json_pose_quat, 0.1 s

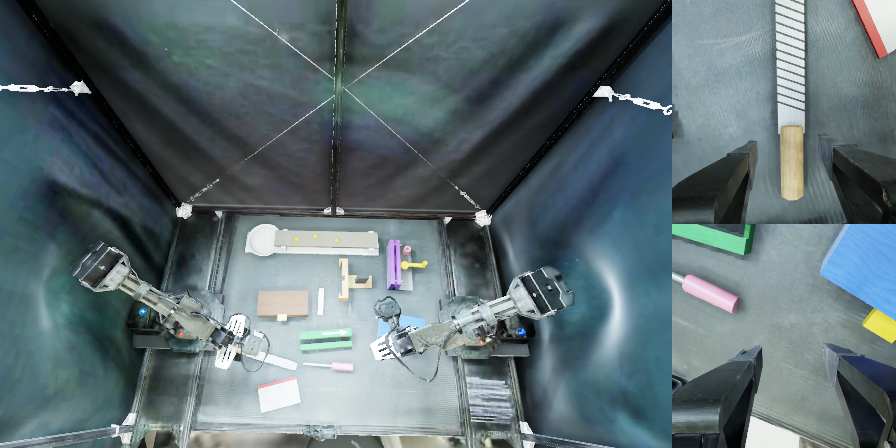R -88 -159 152, 5 24 -97, 35 -91 -21, 39. L -89 267 88, -9 -30 -95, -98 21 3, 40. Camera -218 -1 1239, 44 -1 -90, 2 -100 2
{"right": {"position": [-0.088, -0.159, 0.152], "rotation": [0.116, -0.977, -0.174, -0.046], "gripper": 0.039}, "left": {"position": [-0.089, 0.267, 0.088], "rotation": [0.131, 0.624, -0.765, 0.087], "gripper": 0.040}}

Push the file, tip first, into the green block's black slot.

{"right": {"position": [-0.087, -0.143, 0.146], "rotation": [0.132, -0.964, -0.226, -0.053], "gripper": 0.040}, "left": {"position": [-0.090, 0.295, 0.058], "rotation": [0.087, 0.614, -0.782, 0.067]}}
